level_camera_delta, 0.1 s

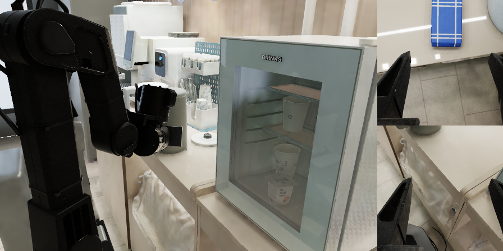R -58 260 671, 11 31 94, 99 0 -12, 71. L -319 368 1402, 61 77 20, 31 0 -95, 71. Camera 494, 0 33 94, 100 -1 0

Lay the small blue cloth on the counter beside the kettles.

R500500500500500500501 L495482498500501499501
